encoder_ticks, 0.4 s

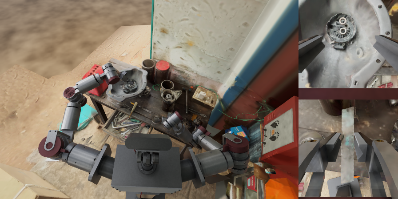R joints 145 -102 -120 -93 -12 126 54, 388 -158 85, 54 -14 -83, -25 -97 0, 23. L joints -10 72 -10 -62 -78 79 -36, 616 181 252, 44 -20 -87, -43 -90 0, 82. Camera -188 5 1208, 56 0 -83, 3 -100 2
3697,882,686,991,1916,3484,2658,23,1933,2862,1937,1342,1164,2941,1640,82

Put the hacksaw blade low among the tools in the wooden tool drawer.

3702,885,690,984,1926,3486,2644,19,1933,2862,1937,1342,1164,2941,1640,82
